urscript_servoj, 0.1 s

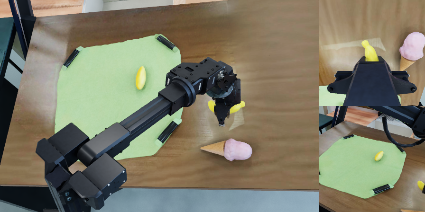R joints -35 20 7 -2 62 54, 299 -211 43, 2 0 -100, -100 -2 -2, 23. Camera -9 -261 730, 40 23 -89, 11 -97 -21
servoj([-0.6065, 0.3442, 0.1137, -0.0365, 1.0765, 0.9490])
rq_move(151)

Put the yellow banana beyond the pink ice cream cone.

servoj([-0.6228, 0.3627, 0.1295, -0.0439, 1.0463, 0.9206])
rq_move(174)
